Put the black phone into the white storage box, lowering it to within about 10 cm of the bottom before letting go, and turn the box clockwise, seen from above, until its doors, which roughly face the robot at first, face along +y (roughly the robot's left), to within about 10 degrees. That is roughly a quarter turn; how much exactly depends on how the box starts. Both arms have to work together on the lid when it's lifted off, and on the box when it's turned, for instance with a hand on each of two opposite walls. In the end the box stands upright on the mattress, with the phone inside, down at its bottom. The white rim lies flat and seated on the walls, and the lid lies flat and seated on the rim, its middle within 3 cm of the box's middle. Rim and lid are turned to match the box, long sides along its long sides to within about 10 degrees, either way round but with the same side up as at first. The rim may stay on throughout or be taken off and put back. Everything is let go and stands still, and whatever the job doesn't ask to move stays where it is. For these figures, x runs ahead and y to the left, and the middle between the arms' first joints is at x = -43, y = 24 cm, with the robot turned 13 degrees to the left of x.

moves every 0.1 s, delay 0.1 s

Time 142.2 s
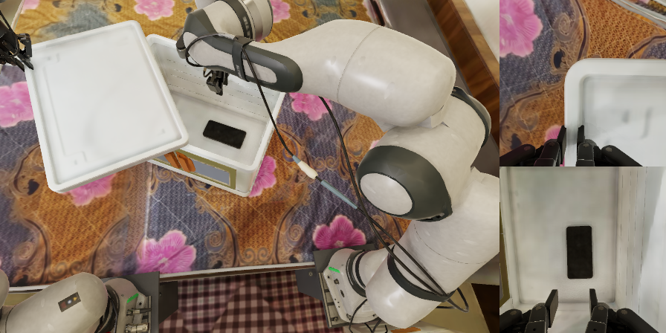C568 R489655378500600501536499593040e569578288 L344656388499600500590500543016e383583275

R479465478500516500500
R475483475500518500500
R475491475500518500500
R477497477500518500500
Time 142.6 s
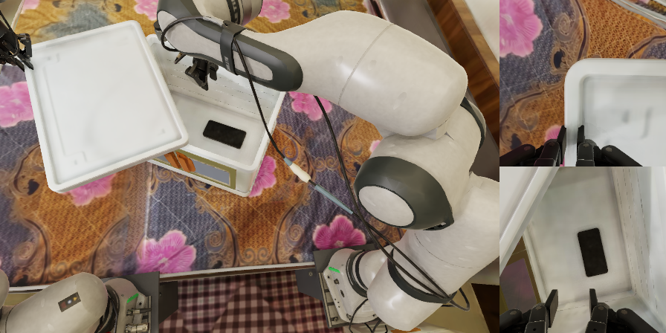C568 R481643369500600500556500583040e566577285 L344656388499600500590500543016e383583275

R476499476500518500500
R475500475500518500500
R475500475500518500500
R475502476500518500500
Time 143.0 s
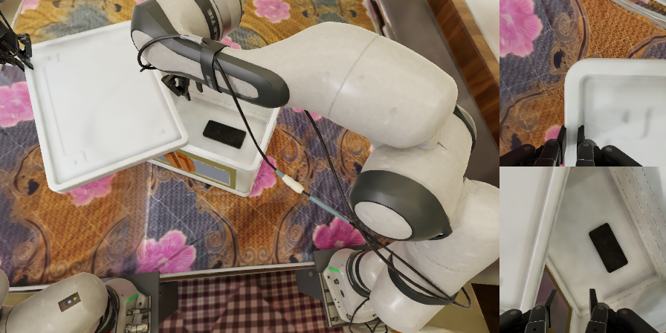C568 R471642359500600501576499565040e563577282 L344656388499600500590500543016e383583275

R476504477499518500500
R486503487499511500500
R491510493500506500500
R494516495500506500500
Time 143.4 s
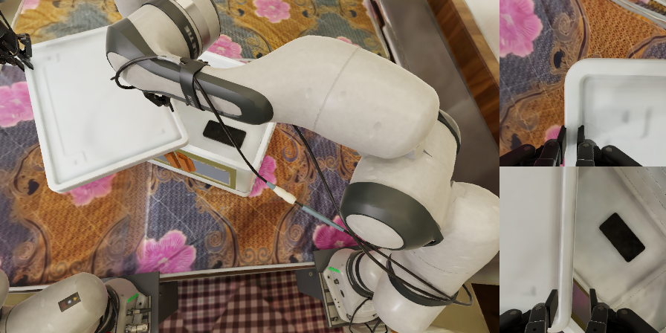C568 R463644351501600500588500548040e559579280 L344656388499600500590500543016e383583275

R491520491500506500500
R494511495500503500500
R499507500
R501508501
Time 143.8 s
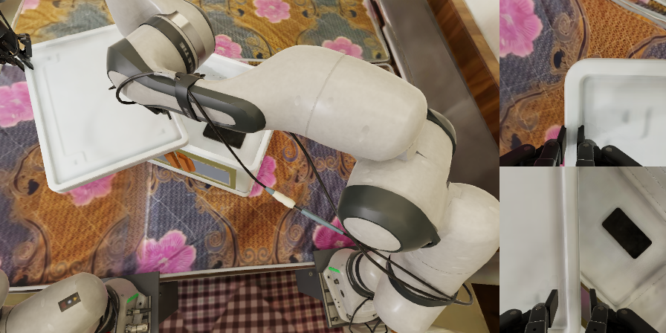C568 R460650349501600500591499543040e558579280 L344656388499600500590500543016e383583275

R500512500
R499509500
R500507500
R500507500
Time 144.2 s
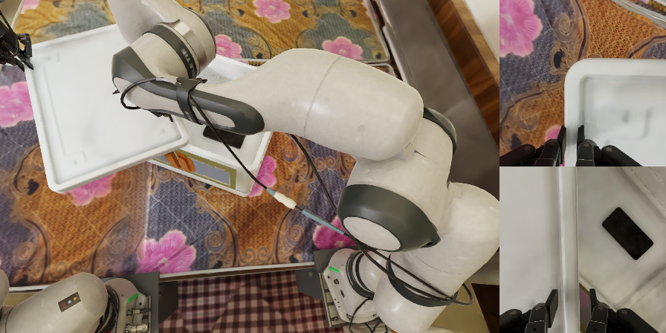C568 R460653349501600500590499543040e558579280 L344656388499600500590500543016e383583275

R500508500
R500507500
R500504500
hold
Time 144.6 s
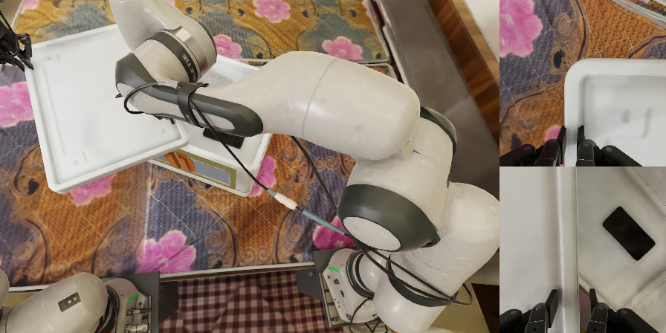C568 R460656349501600500590499543040e558579280 L344656388499600500590500543016e383583275

hold
hold
hold
R500500500500500500460
R500500500500500500460
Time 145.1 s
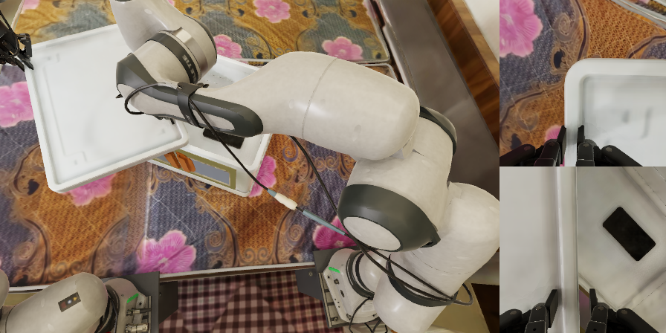C568 R460657349501600500590499543039e558579280 L344656388499600500590500543016e383583275

R500500500500500500463
R500501500500500500473
R502501500500500500484
R502501500500500500484
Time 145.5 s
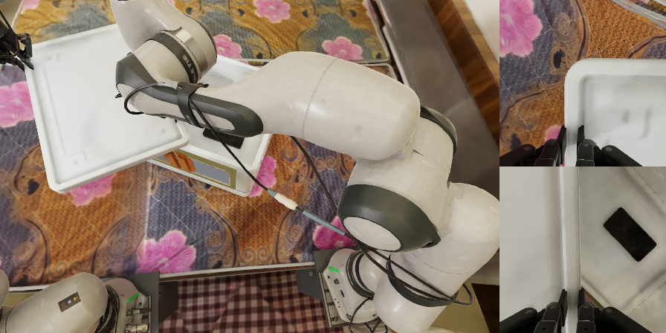C568 R460656349500600500590500543016e558579280 L344656388500600500590500543016e383583275

R502501500500500500484
hold
R501495500 L499495499
R501489500 L499489499
R509481504500498499490 L504481496500499500490
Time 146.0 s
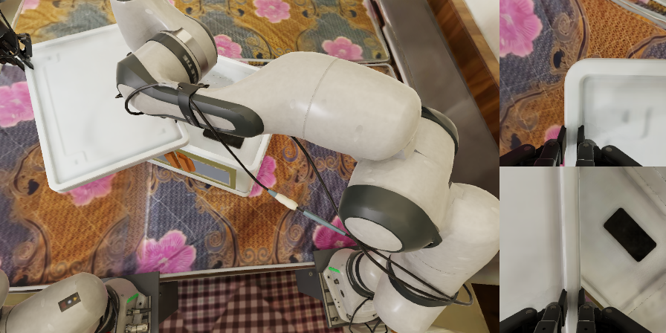C568 R460656349500600500590500543016e559579280 L344655388500600500590500543016e383582275

R516476509500497499490 L509477492500497500490
R526481515500494499490 L516483487500494500490
R529488517500493500490 L518489484500493500490
R530494518500492500490 L519496483500492500490
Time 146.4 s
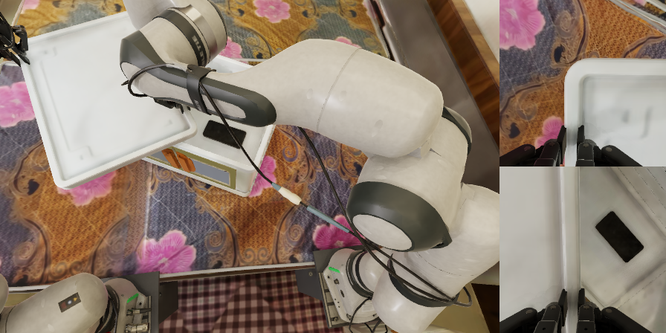C568 R467649353501600500587499549016e562577280 L349648385500600500587500549016e386578271

R529495518500493500490 L520497484500492500490
R529496519500492500490 L520498484500492500490
R528498519500492500490 L521499483500492500490
R528498520500492501490 L522499483500491500490
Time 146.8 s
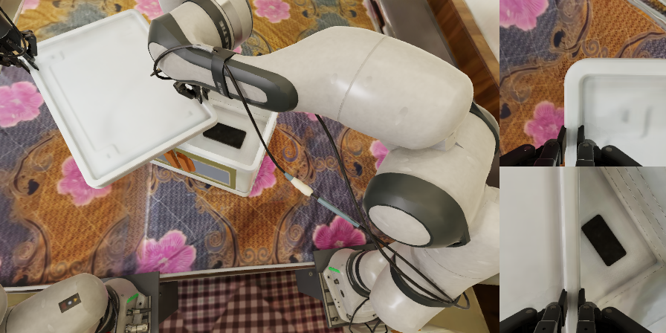C568 R479648361501600500581499559016e567574280 L358647379500600500581500558016e391572264

R528498520500492500490 L523499482500491500490
R528498521500492500490 L524499482501491500490
R527497521500492500490 L524500482501491501490
R527497521500491501490 L526499481500491501490
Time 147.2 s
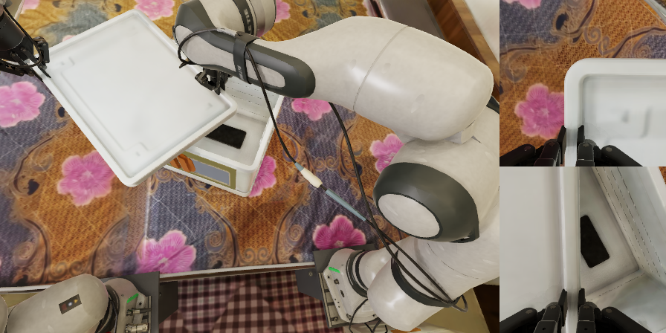C568 R490648369501600500573500568016e571572281 L368647372500600500573500568016e397566257

R528497521501491501490 L527499482500491500490
R527497521501491500490 L528500482500491500490
R525497521501491500490 L527500481501491500490
R524497523500491500490 L528500481500491501490
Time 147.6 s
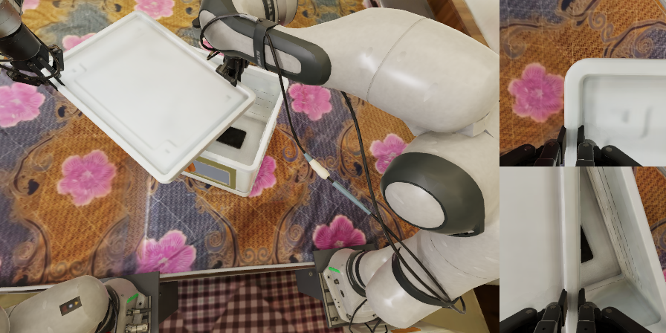C568 R502648377500600500564500577016e575572283 L380647365500600500564500577016e403562248

R524497524500491500490 L528499482500491501490
R522497523500492500490 L528500483500491500490
R521497522501492500490 L528500483501492500490
R520496521501492500490 L529500482500492500490
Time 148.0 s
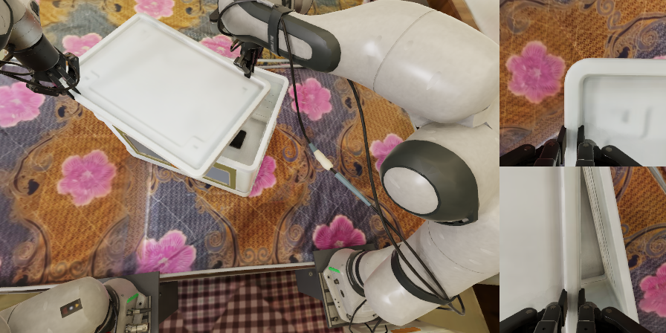C568 R511648386500600499553500585016e577573286 L392647358500600500553500585016e409560241

R520497522501492500490 L530500482500491500490
R519498522501492500490 L530501483500491500490
R518499522501492500490 L530502484500492500490
R510498514501495500490 L518501490500495500490
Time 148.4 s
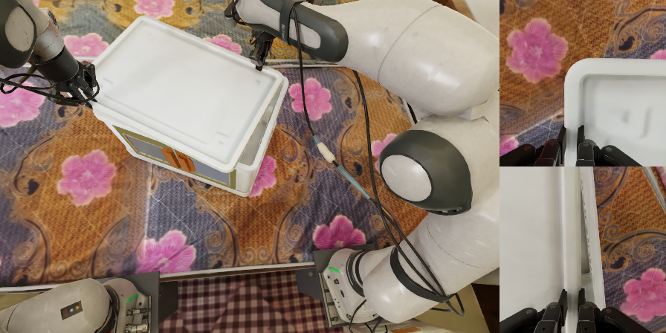C568 R520648394500600500543500590016e578574289 L404647351500600500543500590016e413559234

R508500512501496500490 L515503492500496500490
R506503512501496500490 L514506491500496500490
R510504514501496500490 L519507490500495500490
R506501510 L511503494
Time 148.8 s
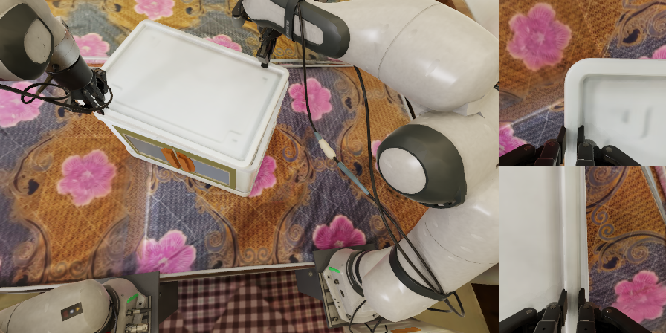C568 R524650398501600499537500593016e579576292 L412649348500600500537500593016e415558230

R500503505501499501490 L503505497
R498506504 L500509498
R500508505 L502511498
R500506505 L502509499
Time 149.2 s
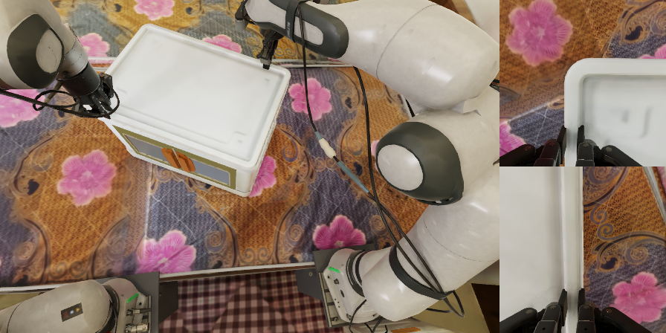C568 R525653399501600499535501594016e579576293 L414652347500600500535500594016e416558229

R500504505 L502507498500499500490
R500504504 L502507498
R500504505 L502508498
R500503504501500500490 L501506498
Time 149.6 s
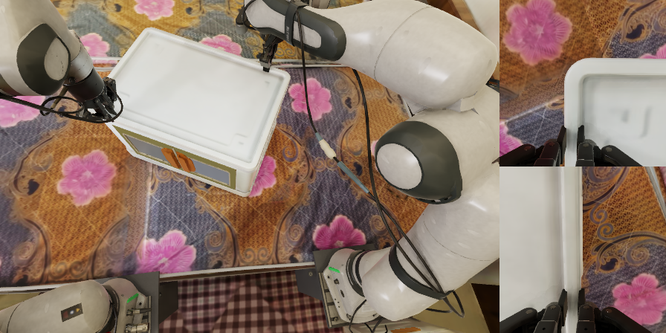C568 R526656399500600499535501594016e579577293 L414655347500600501535499594016e416558230

R500502504 L501504499
R500502504 L501502499
R500501504 L501501499
R500501504 L501501499
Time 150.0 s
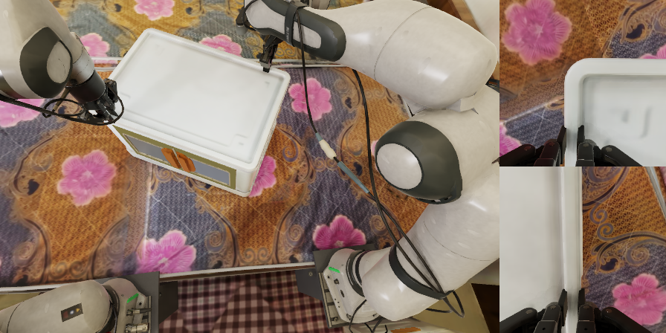C568 R526656399500600499535500594016e579577293 L414656347500600501535499594016e416558230

R500501504 L501501499
R500501504 L501501499
R500501504
R500501504
R500501503
R499501503
R499501503
R499501503
R499501503
R499501503
R499501503
R499501503
R499501503501500500524 L500500499499500500524
R499500503501500500524 L500500499499500500524
R499500503501500500524 L500500499500500500524
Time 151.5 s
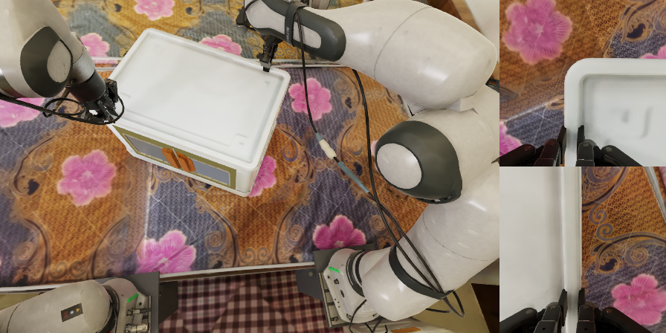C568 R526656400500600500534500594020e579577293 L415656347500600500535500594017e416558230

R498500499499500500516 L500499501501499500522
R499487500497505505506 L499487500503496495512
R502475504495510509500 L497474496504492491500
R511475513494512512500 L490474487506490488500
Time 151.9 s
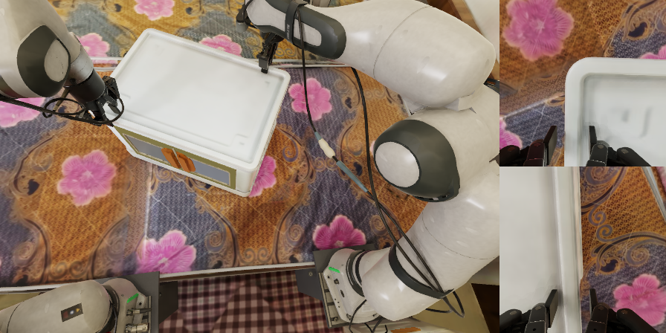C568 R526654401497600498539503592040e580578295 L415654346504600501530498595040e416558228

R514487516493512511500 L488486480506490487500
R512501519492513511460 L488502480506490485460
R512502519492513511460 L486504483505489485460
R512505516492512511463 L490512487504490485463
